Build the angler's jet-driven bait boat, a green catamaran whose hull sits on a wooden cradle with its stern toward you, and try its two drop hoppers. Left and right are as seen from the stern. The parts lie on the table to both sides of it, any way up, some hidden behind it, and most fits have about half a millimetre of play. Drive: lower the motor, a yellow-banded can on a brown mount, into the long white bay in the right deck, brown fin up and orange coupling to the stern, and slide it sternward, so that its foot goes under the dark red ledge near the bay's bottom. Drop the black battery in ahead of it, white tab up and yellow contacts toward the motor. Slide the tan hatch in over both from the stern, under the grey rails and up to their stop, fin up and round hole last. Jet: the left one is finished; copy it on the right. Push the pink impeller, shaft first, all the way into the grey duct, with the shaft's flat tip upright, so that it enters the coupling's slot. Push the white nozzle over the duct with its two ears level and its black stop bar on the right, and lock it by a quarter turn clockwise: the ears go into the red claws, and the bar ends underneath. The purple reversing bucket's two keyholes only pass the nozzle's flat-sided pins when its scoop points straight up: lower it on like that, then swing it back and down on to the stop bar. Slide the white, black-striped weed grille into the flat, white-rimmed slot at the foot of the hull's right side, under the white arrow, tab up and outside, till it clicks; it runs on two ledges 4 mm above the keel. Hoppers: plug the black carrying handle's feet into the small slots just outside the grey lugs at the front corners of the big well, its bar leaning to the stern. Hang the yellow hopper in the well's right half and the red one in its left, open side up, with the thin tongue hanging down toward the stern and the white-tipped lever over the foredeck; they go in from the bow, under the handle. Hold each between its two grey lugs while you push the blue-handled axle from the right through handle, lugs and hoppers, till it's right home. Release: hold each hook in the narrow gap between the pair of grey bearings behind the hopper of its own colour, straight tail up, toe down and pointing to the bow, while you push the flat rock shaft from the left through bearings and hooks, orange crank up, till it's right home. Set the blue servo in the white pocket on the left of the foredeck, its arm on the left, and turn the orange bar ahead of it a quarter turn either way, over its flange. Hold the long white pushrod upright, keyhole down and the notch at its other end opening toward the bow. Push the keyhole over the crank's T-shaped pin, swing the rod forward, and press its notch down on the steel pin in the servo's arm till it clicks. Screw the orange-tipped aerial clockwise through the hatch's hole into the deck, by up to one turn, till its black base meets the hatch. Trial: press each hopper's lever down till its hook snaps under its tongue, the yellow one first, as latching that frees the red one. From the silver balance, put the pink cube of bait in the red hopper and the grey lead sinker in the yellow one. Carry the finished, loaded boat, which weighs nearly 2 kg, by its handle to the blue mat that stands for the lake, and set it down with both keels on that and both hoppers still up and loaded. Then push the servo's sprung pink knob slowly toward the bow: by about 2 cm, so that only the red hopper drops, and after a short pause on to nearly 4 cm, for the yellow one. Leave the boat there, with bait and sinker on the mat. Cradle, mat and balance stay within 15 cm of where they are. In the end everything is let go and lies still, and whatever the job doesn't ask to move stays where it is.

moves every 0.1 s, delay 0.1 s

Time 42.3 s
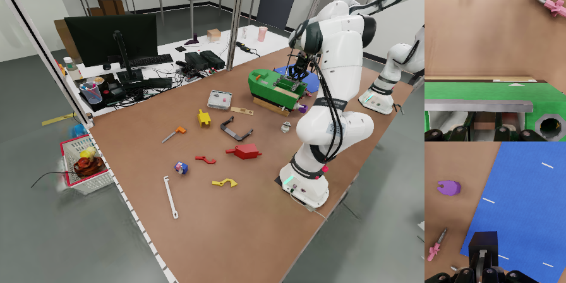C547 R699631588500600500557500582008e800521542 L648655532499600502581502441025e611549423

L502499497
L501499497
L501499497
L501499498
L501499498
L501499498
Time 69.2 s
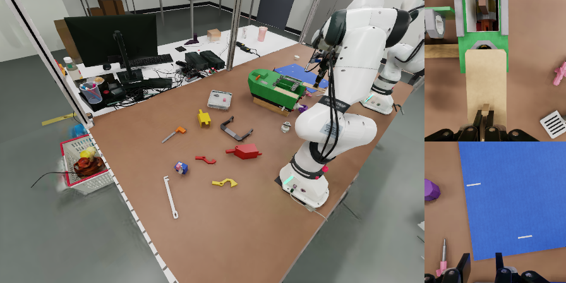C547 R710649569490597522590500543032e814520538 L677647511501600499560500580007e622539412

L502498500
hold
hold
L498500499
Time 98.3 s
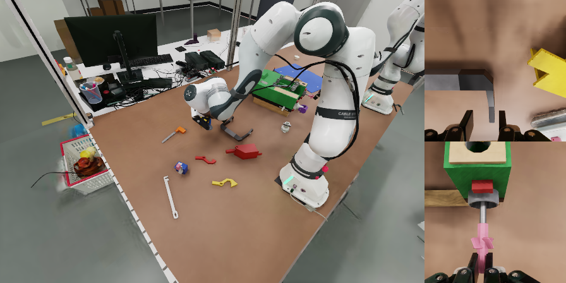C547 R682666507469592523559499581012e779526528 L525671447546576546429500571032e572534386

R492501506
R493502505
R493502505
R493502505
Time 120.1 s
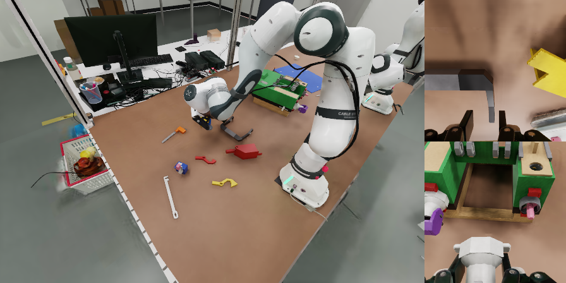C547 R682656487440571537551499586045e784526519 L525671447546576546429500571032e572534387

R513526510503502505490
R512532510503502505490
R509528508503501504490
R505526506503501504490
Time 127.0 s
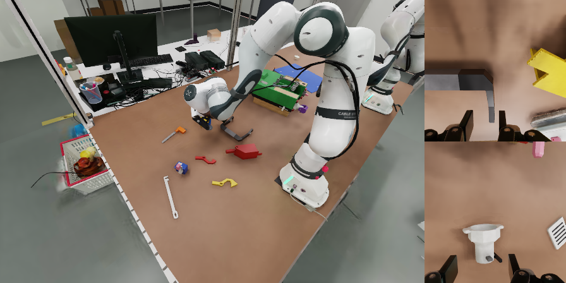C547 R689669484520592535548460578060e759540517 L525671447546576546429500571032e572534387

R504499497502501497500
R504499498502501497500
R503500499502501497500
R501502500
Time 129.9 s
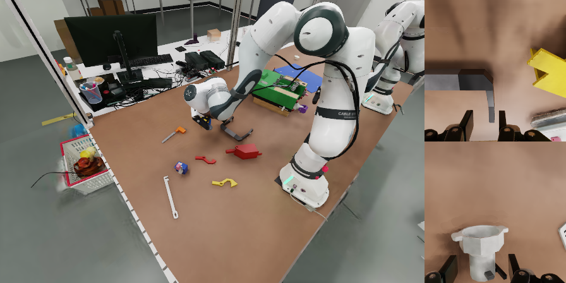C547 R694682488525590535548457577060e753545517 L525671447546576546429500571032e572534387

R496506504500498503500
R498505503
R499503502
hold
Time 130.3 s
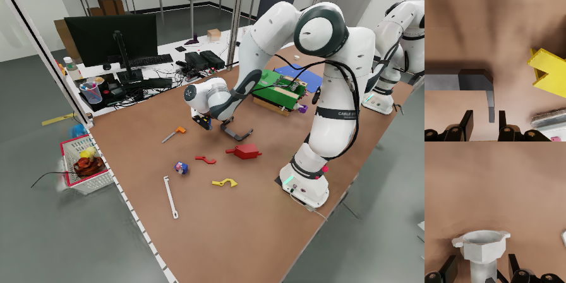C547 R694683488523591535548458577060e753545517 L525671447546576546429500571032e572534387

hold
hold
hold
hold
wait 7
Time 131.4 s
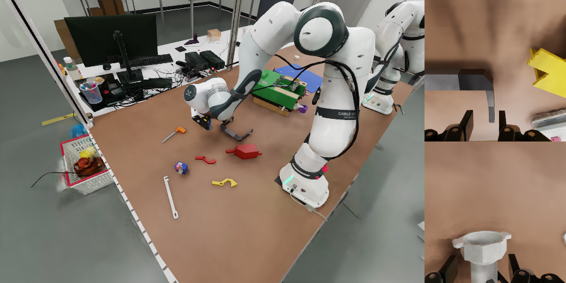C547 R693684488522591535547459578060e753545517 L525671447546576546429500571032e572534387

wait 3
R501500500500500500460
R501500500500501500460
R501486500500501500460
R501472501500500499460
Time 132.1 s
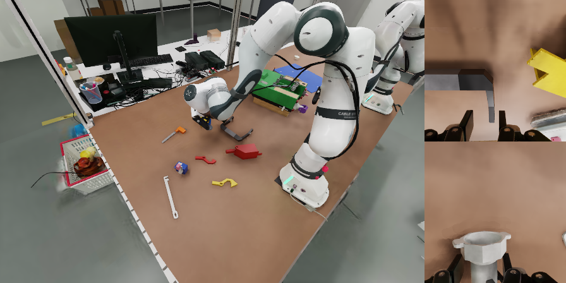C547 R693683488522591535548459578042e754544517 L525671447546576546429500571032e572534387

R500455509500502499463
R500443517500503499472
R495451527499504498472
R491464537499504498472
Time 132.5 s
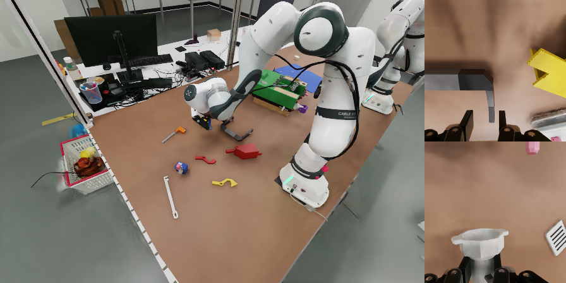C547 R691672491520591537550458576028e758540519 L525671447546576546429500571032e572534387

R491479540498504497490
R490495535498503496490
R490504526498502496490
R490508518498501496490
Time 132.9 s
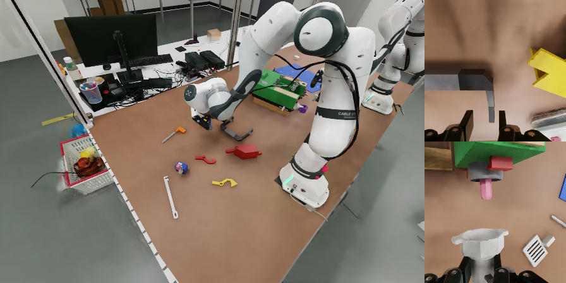C547 R686665503521591536554458573028e761537522 L525671447546576546429500571032e572534387

R489509511498500496490
R490509505497499497490
R489508504497499497490
R488506504497499497490
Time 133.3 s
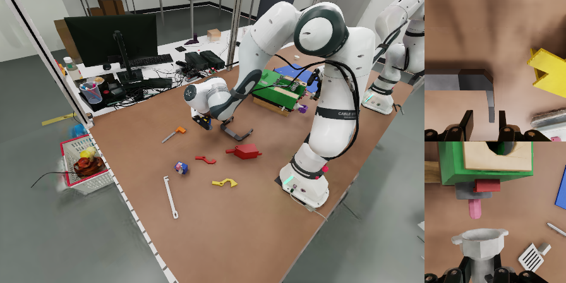C547 R684666507522591536555458572028e760537524 L525671447546576546429500571032e572534387

R487506504498499497490
R486506504498499497490
R487506504498499497490
R488505505498499497490
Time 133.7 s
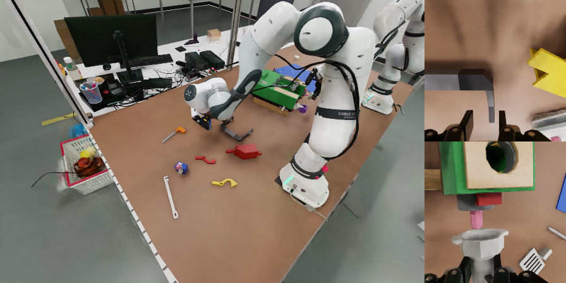C547 R682666509522591535555458572028e759538524 L525671447546576546429500571032e572534387

R490505505498499497490
R492505503499498497490
R494505502499498497490
R496505500499498497490
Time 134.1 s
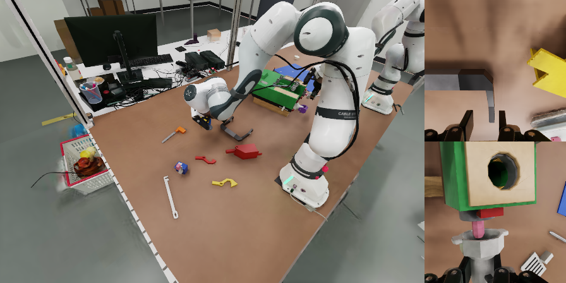C547 R680666510522591535556459572028e758539524 L525671447546576546429500571032e572534387

R496504501499498497490
R496504501499498497490
R496504501499498497490
R497504501499499497490
R498503500
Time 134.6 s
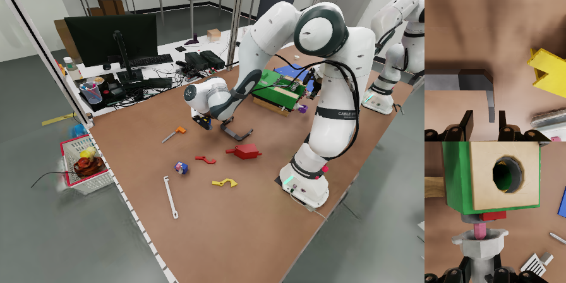C547 R679666510523591535554458573028e757540524 L525671447546576546429500571032e572534387

R499502499
hold
R500499498
R501499499
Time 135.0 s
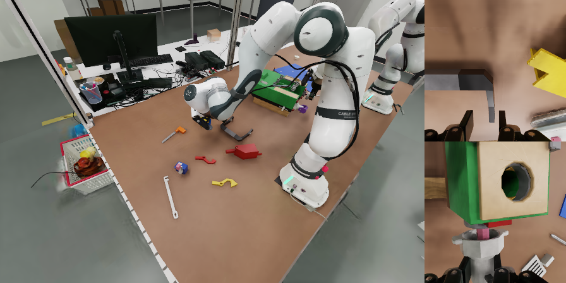C547 R679667510524591534553458573028e756541525 L525671447546576546429500571032e572534387

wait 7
R501498503501500500490
R501498505503500500490
R498498507
R496498507
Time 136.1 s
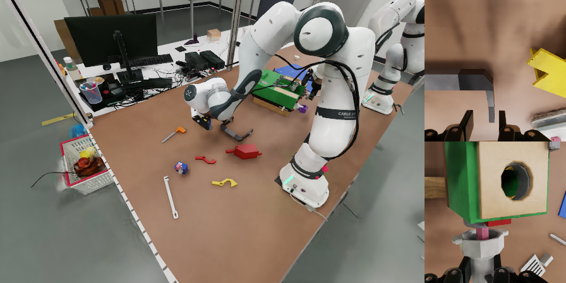C547 R679667511525590535553457573028e756541525 L525671447546576546429500571032e572534387

R495498505
R495499504
R496499503
R496499502
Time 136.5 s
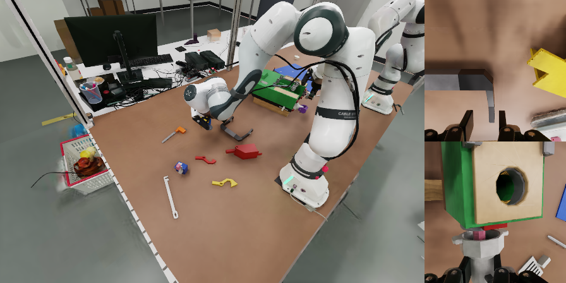C547 R679667511525590536553457573028e756541525 L525671447546576546429500571032e572534387

R496499502
R496499502
R497500502
R498501501
hold
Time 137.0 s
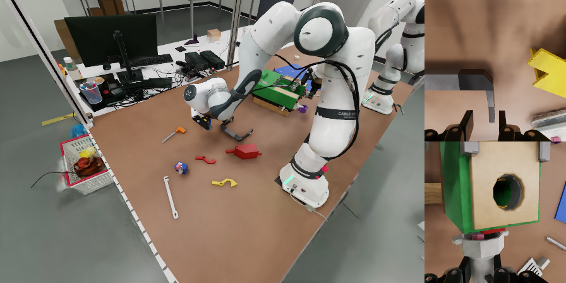C547 R678666512524590536553456573028e755541525 L525671447546576546429500571032e572534387

R499501499
R500501498
hold
hold
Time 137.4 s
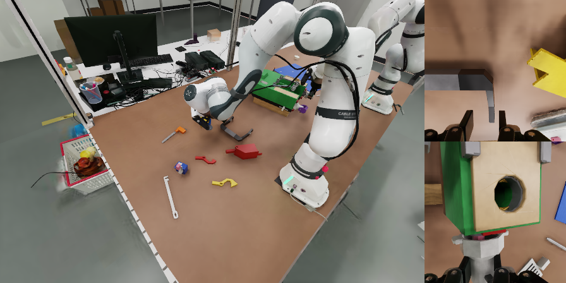C547 R678667512524590537553456573028e755541525 L525671447546576546429500571032e572534387

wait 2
R500500499499500500490
R500501497498500500490
R499501499
R497500501
R494500504499500500490
R493500506
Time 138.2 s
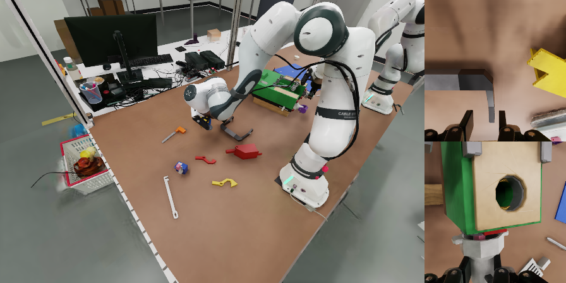C547 R677667512524590537553456572028e755541525 L525671447546576546429500571032e572534387

R492501506
R491501507
R490501507
R488501509
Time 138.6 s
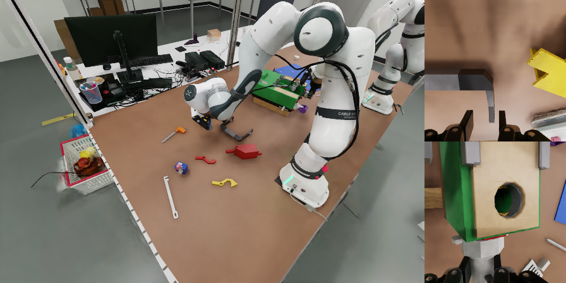C547 R677666513525590537554456572028e755542525 L525671447546576546429500571032e572534387

R485501511
R485501511
R485501511
R485501511
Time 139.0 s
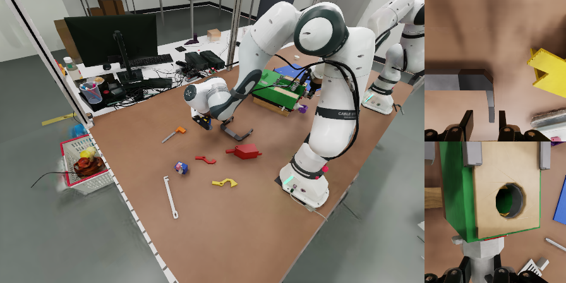C547 R677666513526589537553455572028e754542525 L525671447546576546429500571032e572534387

R485501511
R485501511
R485501511
R485501511
R485501511
R485501511
R485501511
R485501511
R485501511
R485501511
R485501511
R490501507
R495501504
R495501504
R499502501
R502502498
R505502497
R505502496
R507502495
R509501493
R511501492
